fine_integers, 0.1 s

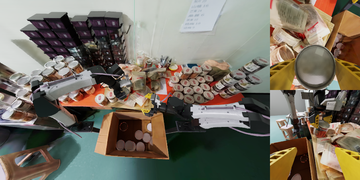R 122 -68 452, 30 93 -20, 95 -30 0, 94. L 213 82 443, 3 -42 -91, -94 -31 11, 80. Camera -88 0 974, 51 0 -86, 0 -100 0
12172,-6803,45183,-16036,-11729,-13070,9400,21332,8188,44313,22706,-16032,3856,8023

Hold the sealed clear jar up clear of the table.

12173,-6801,45171,-16031,-11737,-13061,9400,16844,3724,47491,17626,-19163,4782,3943
